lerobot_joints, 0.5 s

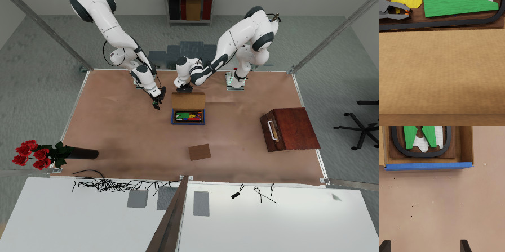R joints 41 -9 -6 -155 -16 160 -37, 379 -253 173, 25 9 -96, 97 -6 24, 70. L joints -23 24 -46 -112 19 124 -78, 245 -16 180, 1 4 -100, -1 -100 -4, 0. Camera 854 35 1063, -31 -2 -95, -2 100 -1
{"right_j1.pos": 41.4, "right_j2.pos": -9.3, "right_j3.pos": -5.8, "right_j4.pos": -154.7, "right_j5.pos": -16.2, "right_j6.pos": 160.0, "right_j7.pos": -36.9, "right_grip.pos": 80, "left_j1.pos": -22.8, "left_j2.pos": 23.6, "left_j3.pos": -45.9, "left_j4.pos": -112.5, "left_j5.pos": 19.5, "left_j6.pos": 124.2, "left_j7.pos": -77.9, "left_grip.pos": 0}

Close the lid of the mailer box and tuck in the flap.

{"right_j1.pos": 41.4, "right_j2.pos": -9.4, "right_j3.pos": -5.8, "right_j4.pos": -154.9, "right_j5.pos": -16.2, "right_j6.pos": 160.0, "right_j7.pos": -36.9, "right_grip.pos": 79, "left_j1.pos": -18.1, "left_j2.pos": 24.0, "left_j3.pos": -45.4, "left_j4.pos": -108.4, "left_j5.pos": 17.8, "left_j6.pos": 123.1, "left_j7.pos": -69.1, "left_grip.pos": 0}
